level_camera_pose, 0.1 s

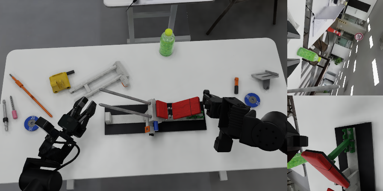R 228 938 359, -19 76 62, -98 -19 -6, 15. L -196 948 346, 52 -5 85, 78 -36 -50, 37. Camera 1107, 0 93 37, 100 0 0
R557735340481576562402481494015 L451737337552495585578464450037

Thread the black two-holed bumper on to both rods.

R542724339475574563404473493000 L440743340532509594591470472051
